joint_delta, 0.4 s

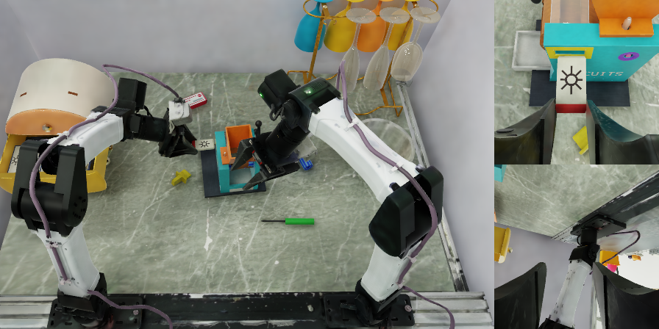R joints 34 102 99 -79 -25 94, 237 -22 228, -12 43 -90, -86 -49 -12, 44. L joints -11 108 74 -24 59 55, 387 102 122, 11 -90 -42, -99 -12 0, 28. Camera -180 3 960, 52 -4 -85, -2 -100 3

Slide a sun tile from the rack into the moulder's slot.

R500500500500500500501 L495497499509488491472
